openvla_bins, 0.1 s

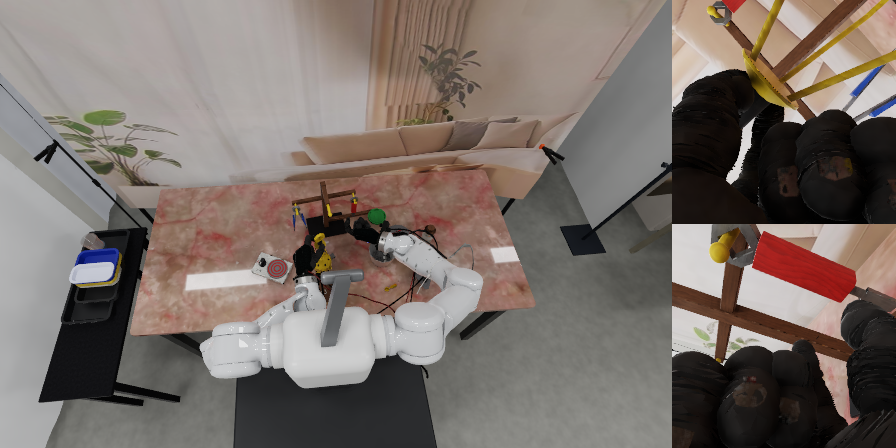R 76 -21 1477, -22 -58 79, 97 -7 22, 33, tips 8 -122 200, 6 -170 199, 8 -122 129, 21 -120 123, 32 -118 111. L -63 66 1339, 69 -65 32, -72 -59 36, 14, tips -2 126 187, -5 159 187, -1 122 125, 9 123 120, 18 125 101. Camera 1426, -2 -51 -86

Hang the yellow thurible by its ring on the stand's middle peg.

128 128 128 128 128 128 95 128 128 128 128 128 128 128 128 128 128 128 128 128 128 128 128 128 128 128 128 128 0 128 128 128 128 128 128 128 128 128 128 128 128 128 128 128
